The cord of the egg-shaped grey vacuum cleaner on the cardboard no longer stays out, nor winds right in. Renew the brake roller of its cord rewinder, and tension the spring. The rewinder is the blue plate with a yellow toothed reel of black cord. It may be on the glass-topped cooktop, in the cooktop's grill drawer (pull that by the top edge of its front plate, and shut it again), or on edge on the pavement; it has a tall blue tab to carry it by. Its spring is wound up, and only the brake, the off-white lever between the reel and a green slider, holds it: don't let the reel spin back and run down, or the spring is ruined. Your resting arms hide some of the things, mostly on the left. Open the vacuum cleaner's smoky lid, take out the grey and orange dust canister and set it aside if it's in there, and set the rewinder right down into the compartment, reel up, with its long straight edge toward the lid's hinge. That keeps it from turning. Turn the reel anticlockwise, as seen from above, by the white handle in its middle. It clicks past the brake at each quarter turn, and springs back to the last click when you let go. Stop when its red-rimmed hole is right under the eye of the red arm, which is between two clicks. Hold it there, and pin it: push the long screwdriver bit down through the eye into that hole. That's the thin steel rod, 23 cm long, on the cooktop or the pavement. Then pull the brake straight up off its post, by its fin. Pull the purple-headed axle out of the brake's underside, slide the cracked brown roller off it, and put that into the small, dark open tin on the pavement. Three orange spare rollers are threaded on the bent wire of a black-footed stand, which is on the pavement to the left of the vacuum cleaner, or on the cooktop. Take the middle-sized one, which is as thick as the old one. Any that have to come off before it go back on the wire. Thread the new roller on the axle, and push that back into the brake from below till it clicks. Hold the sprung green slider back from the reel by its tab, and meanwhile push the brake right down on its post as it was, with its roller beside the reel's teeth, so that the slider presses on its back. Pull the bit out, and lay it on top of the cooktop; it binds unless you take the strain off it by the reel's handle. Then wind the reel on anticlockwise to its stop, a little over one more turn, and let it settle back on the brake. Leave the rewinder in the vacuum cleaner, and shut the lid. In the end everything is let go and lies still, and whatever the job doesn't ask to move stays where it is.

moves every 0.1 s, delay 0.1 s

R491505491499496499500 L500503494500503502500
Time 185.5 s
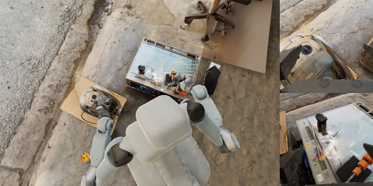C574 R546792361442557558570500571102e623742234 L417791324475559576594497534102e422752174

R482510481499491499500 L500507488499506504500
R476513475498489499495 L499512480498508506500e473449484
R476517474497489498495e517486513 L499513476498509506500e472442485
R476517475498489498500e518487517 L500516474497510507500
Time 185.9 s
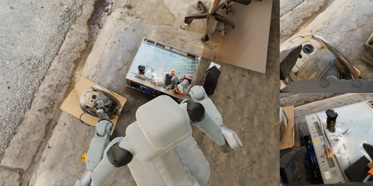C574 R539796352436560548560499580098e626740236 L417793318479558579597504523102e416739169

R485512482499493498500 L499512482497506505500
R487516483498494498460 L499513482497505505500
R484521481497492497460 L499511480499508506500
R482525478497491496460 L499516474498510507500
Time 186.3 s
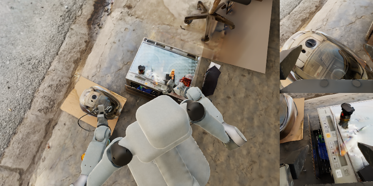C574 R531804344433564538549499587062e631737242 L418798309484557580598514510102e413724165

R488517486498495497467 L498513481498506505500
R491520488498496498474 L499513482497505504500
R492528487498495496485e508501519 L500511481498508507500
R491533484497495495494e509503523 L499514477498509508500
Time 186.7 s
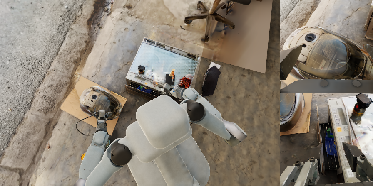C574 R528814338434568532543499590032e633738248 L418802302487558581597523499102e413716162

R494522488498497497500 L498511484499505505500
R497523491498498497500 L498511484499505505500
R499531493498498496500 L500511482499508507500
R499537491497497495500 L498516477498508508500
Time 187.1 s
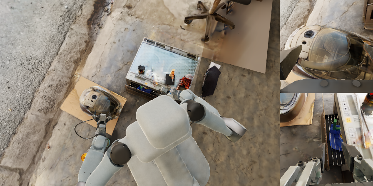C574 R527823335437572528540499592031e634740253 L419805296490557581595531490102e415712160

R500525494498498496500 L498511484498504505500
R501524496498499497500 L499514481499506507491
R502530496498499496500 L501516476500512512491
R502522497498500497500 L500524469498512513481
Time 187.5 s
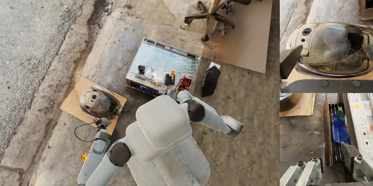C574 R527835332441577525538499593031e634744257 L420811288494556583586546476092e416708159

R500507499e503500508 L500523471499511513486
Re504497507 L502522475501512513483
L503522476501512514489
L503522480502511514491
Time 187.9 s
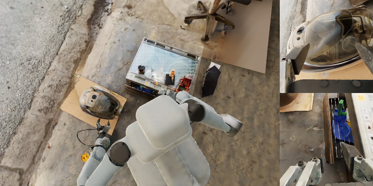C574 R527836333441577524538500593031e634744259 L421819278497553585568563463074e415709160

L505521483503511514500
L505520486504511514500
L505520488505511514500
L505519492506510514500
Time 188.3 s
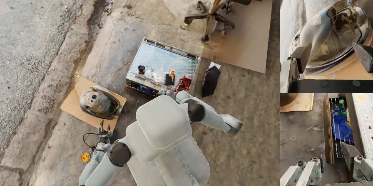C574 R527836332441577524538500593031e634744259 L424826273501547588549577458071e416714160

L506519494507509513500
Re504496506 L507518499508509513500
Re504496506 L506519501508509513500
L507517506510508513500
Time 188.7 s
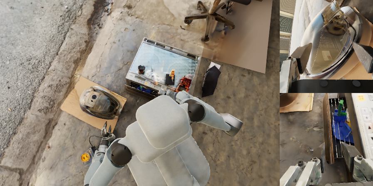C574 R527836333441577524538500593031e635744260 L429833273507536593523590464071e422727159

L508516509511507512500
L503511506506504507500
L501509506505503505500
L504507508507504506500
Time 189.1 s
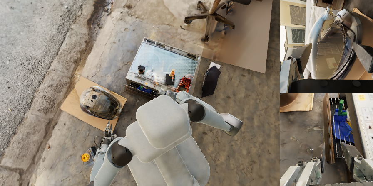C574 R527836332441577524538500593031e635743261 L431837276510527596511595472071e426737161

L505509507506503506500
Re504496506 L503508506504502505500
Re504496507 L502505504503501503500
L501504503503501502500
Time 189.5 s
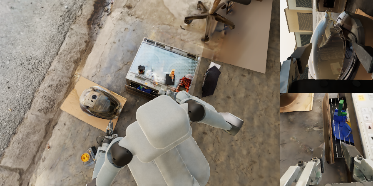C574 R527836332441577524538500593031e636743262 L433839278512521597504598478071e429744163

L502504503503502503500
L503504504503502503500
L502504504503501503500
L502504504503501503500
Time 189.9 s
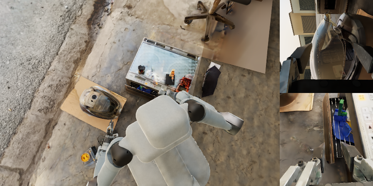C574 R527836332441577524538500593031e636742262 L434841280514517598498599483071e430748165

L501503502
Re503497505 L500502501
Re503497504
hold
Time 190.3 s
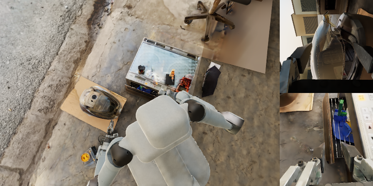C574 R527836332441577524538500593031e636742263 L434841280514516598498599484071e430750166

hold
hold
R498504501 L501501505
R496508501 L502501509
R492514504 L503502518
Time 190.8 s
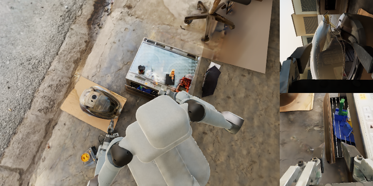C574 R527838332441577524538500593031e636744264 L434842282514516598497599484071e431751167

R488520506 L505503525
R489518506 L506501528
R491515505 L505501528
R495508503501500500470 L505485517498499493481
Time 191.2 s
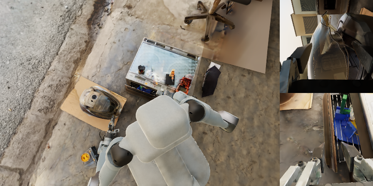C574 R523845334441577524538500593025e633749266 L436843292514517598499599483068e430752168

R498502502501500500470e502500507 L505469506497498487481
R499499501500500500481e503497508 L505470499498499490486
L503468501498499490495
L500463502497498488500
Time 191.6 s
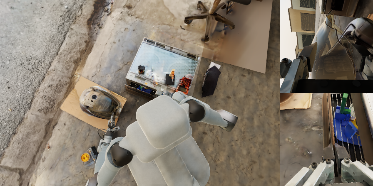C574 R522846334441577524538500593004e633750268 L437832293514520597516596478052e426745165

L500463502498498489500
L498463504498498489500
L496461505497498487500
L496463505498499489500
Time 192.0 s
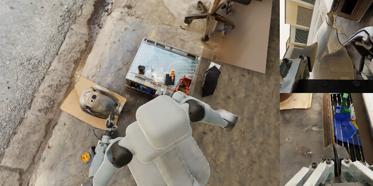C574 R522846334441577524538500593004e633750268 L435818293514522596534590474052e419732164

R498499497 L493464506498499489500
R496500493 L490464507497498488500
R495500491e502497501 L491466507498498490500
R492499483e502497498 L489468508498499489500
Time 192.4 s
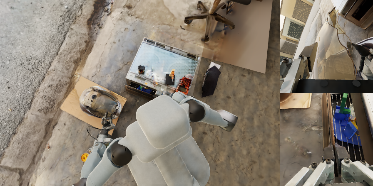C574 R522846333442577525538498592005e633750267 L432806295514524596547584472052e411719166

R489500476 L487467509497499487500
R488500474 L488470509497499490500
R488500474 L486472509497498490500
R488500473 L483471510497498488500
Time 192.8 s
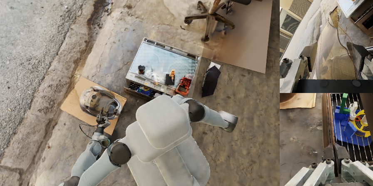C574 R519845325442577526538498592005e633749264 L425794299516527595564570469052e406707168

R488500474 L481471511498498489500
R488500474 L478472512498498490500
R488500473 L476473513498497489500
R488500474 L476475512499497490500
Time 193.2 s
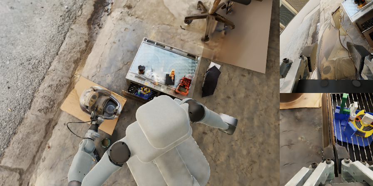C574 R516845318442577526538498592005e632749261 L417785302517529594575558468052e409705164

R488500474 L475478513498498490500
R488501474 L471478515497498489500
R489501476 L472480515498498490500
R491501480 L472485514497497490500
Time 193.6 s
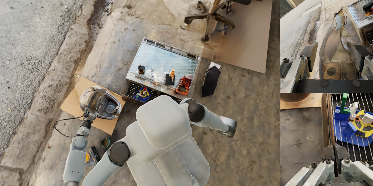C574 R512845309442577525538498593005e631749257 L406776308519530593586541469052e409704165

R492501484 L469487515496497489500
R493501486 L469487514497498491500
R494501489 L468490514498498491500
R495501491 L466492515497497489500
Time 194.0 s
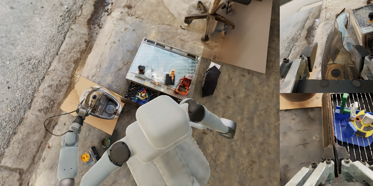C574 R511845305442577525538499593005e630748255 L395771314522531593592524470052e404705170

R496501493 L467494514496497490500
R497501494 L469496514497497491500
R497501496 L472498513497498491500
R498501497 L476500510497498492500
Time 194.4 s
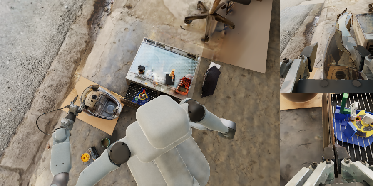C574 R510845304442577525538499593004e630749254 L385770319523531592596510472052e400705175

R498501497 L480500508498498494500
R498501497 L487501505499499496500
R498501497 L489502504499499497500
R498501497 L490502504498499497500
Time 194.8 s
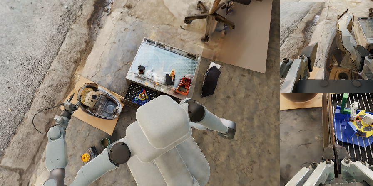C574 R510845304442577525538499593004e630749254 L379769321523531592597503474052e396704180

R498501497 L491502504498500497500
R498501497 L493500504
R498501497e501500504 L493500504500499498500
R498501497e501500504 L494500503500499497500
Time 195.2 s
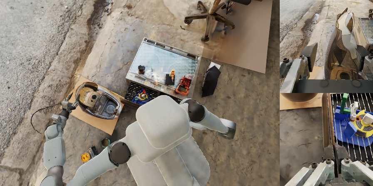C574 R510845304442577525538499593004e630749255 L375770323524532592597498475052e394703183

R498501498 L495501503
R498501498 L495501503499500498500
R498501498 L497501502
R498501498
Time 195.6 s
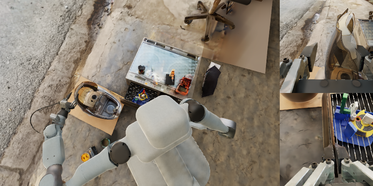C574 R510845304442577525538499593004e630748255 L373770324524532591597496475052e393703184

R498501498
R498501498
R498501498
R498501498
R498501498
R498501498
R498501498
R498501498
R498501498
R498501498
R498501498
R498501498 L503497493500500501505
R498501498 L505495486501500503505
R498501498 L503490476502500503508
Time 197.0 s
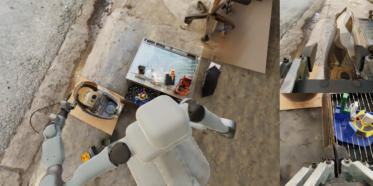C574 R510845304442577525538499593004e630748255 L374770321524533591597498475055e396704181

R498501498 L501487470502501503505
R498501498 L498487471
R498501498 L509485480500501502500
R498501498 L521482486499503502500
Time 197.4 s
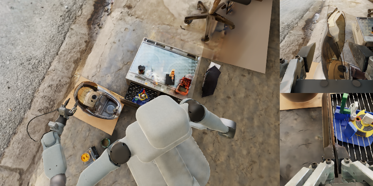C574 R510845304442577525538499593004e630748255 L375766309524534591597501474059e403706171

R498501498 L531481500499504502500
R498501498 L533485510498504502500
R498501498 L537486514498505501500
R498501498 L524490509499503501500
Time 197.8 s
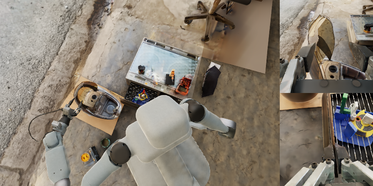C574 R510845304442577525538499593004e630748255 L388761311529537588595501469059e407708167

R498501498 L524493509499503501500
R498501498 L529496510497504502500
R498501498 L537495512497505502500
R498501498 L526495509499504501500
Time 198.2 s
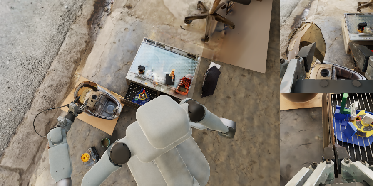C574 R510845304442577525538499593004e630748255 L400760315533541585593501464059e406708168

R498501498 L526499507498504502500
R498501498 L530504508496505503500
R498501498 L538503510497507502500
R498501498 L525501507498505501500
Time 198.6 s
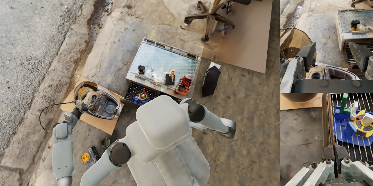C574 R510845304442577525538499593004e630748255 L411761318537546581591501458059e404707170

R498501498 L525506505497505502493
R498501498 L530510506496506503493
R498501498 L537512507495507503495
R498501498 L524508504497505502500
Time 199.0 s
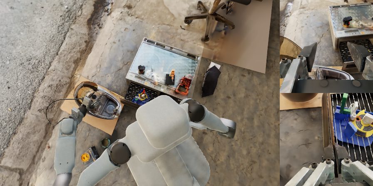C574 R510845304442577525538499593004e630748255 L422765320541552575587501452053e400706174

R498501498 L524510503497505502484
R498501498 L527517504496506503484
R498501498 L535519504495508503489
R498501498 L523514501496505502500
